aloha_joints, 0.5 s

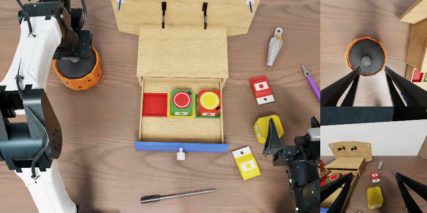R joints -2 1 1 -5 -6 1, 242 -245 193, 100 5 -7, 5 -100 -2, 91. L joints 1 120 101 -59 0 4, 456 269 128, 22 0 -97, -2 -100 -1, 54. Camera 11 34 915, 35 2 -94, 1 -100 -2
[0.019, 2.091, 1.771, -1.027, 0.002, 0.068, 0.59, -0.042, 0.013, 0.019, -0.080, -0.110, 0.017, 1.00]

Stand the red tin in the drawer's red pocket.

[-0.292, 2.017, 1.668, -1.017, 0.072, 0.383, 0.72, -0.042, 0.013, 0.019, -0.080, -0.110, 0.017, 1.00]
